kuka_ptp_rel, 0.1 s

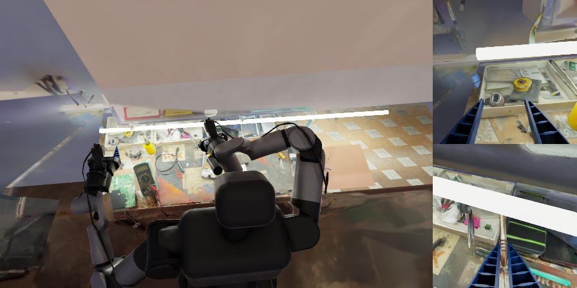R joints -112 -43 92 -117 -46 70 8, 464 48 102, 74 24 -63, 33 -95 2, 9. L joints 14 45 40 -119 -111 -44 -76, 434 476 130, 96 -1 -27, -3 -100 -5, 52. Camera -122 40 1145, 46 -2 -89, -9 -100 -2

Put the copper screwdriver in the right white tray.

R: PTP_REL {A1 0.69, A2 2.85, A3 0.40, A4 2.77, A5 2.70, A6 -2.44, A7 -1.34}
R: GRIP(0.0)
L: GRIP(51.7)
